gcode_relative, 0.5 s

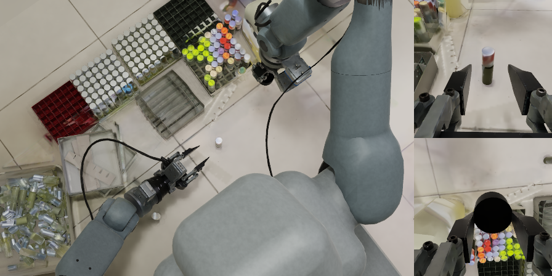R 305 -320 263, 0 2 -100, 2 100 2, 39. L 259 -82 105, 6 -91 -40, -100 -7 0, 39. Camera 88 26 1659, 13 -9 -99, -60 -80 0

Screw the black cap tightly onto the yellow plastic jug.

T1 G91 G1 X79.2 Y-46.6 Z7.8 A-0.1 B0.1 C43.5 S3.5
T2 G91 G1 X0.0 Y0.0 Z0.0 A0.0 B0.0 C0.0 S40.2
